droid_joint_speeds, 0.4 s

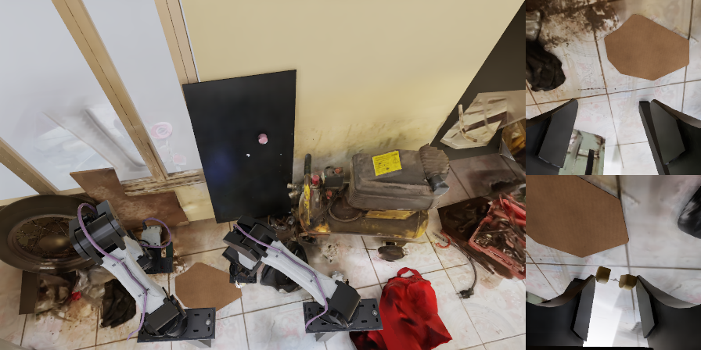R joints 53 172 76 22 0 55, 200 80 138, 17 23 -96, -2 -97 -24, 50. L joints 36 122 26 26 15 33, 216 354 323, 41 -1 -91, -1 -100 1, 87. Camera -148 -25 1443, 54 -1 -84, -5 -100 -2

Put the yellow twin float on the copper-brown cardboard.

[0.08, 0.44, 0.80, -0.49, -0.10, -0.07, 0.92, 0.00, 0.00, 0.00, 0.00, 0.00, 0.00, 0.00]
